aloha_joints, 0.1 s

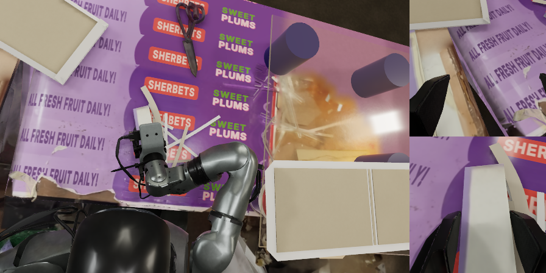R joints -95 -33 111 -38 105 -34 -78, 261 8 34, 76 26 -59, 29 -96 -5, 43. L joints 46 71 92 -5 -42 45 -84, 164 345 171, 70 -41 -59, -49 -87 2, 82. Camera 149 9 717, 16 -23 -96, 9 -97 25
[0.811, 1.236, 1.603, -0.090, -0.739, 0.788, -1.469, 1.00, -1.662, -0.582, 1.933, -0.667, 1.827, -0.590, -1.357, 0.52]

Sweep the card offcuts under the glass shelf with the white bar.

[0.811, 1.236, 1.603, -0.090, -0.739, 0.788, -1.469, 1.00, -1.666, -0.581, 1.935, -0.667, 1.830, -0.591, -1.359, 0.00]
